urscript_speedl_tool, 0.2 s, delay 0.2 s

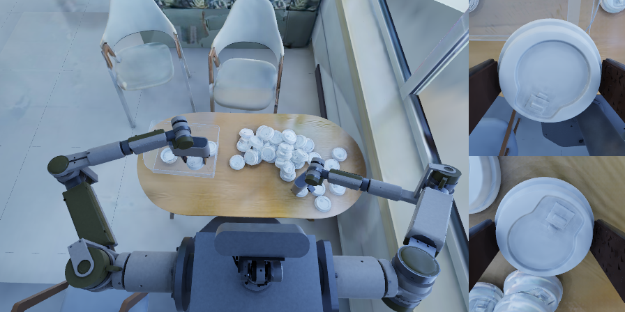R 306 1223 412, -1 100 0, -78 -1 -63, 73. L -179 1018 468, 3 100 1, 100 -3 -9, 77. Camera 1268, -1 90 43, 100 1 0

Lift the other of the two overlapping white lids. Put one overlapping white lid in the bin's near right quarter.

speedl(in_tool([0.000, 0.000, 0.000, 0.00, 0.00, 0.00]), a=5) # right
rq_move(155) # right
speedl(in_tool([0.133, -0.092, 0.363, 0.04, 0.03, 0.01]), a=5) # left
rq_move(142) # left
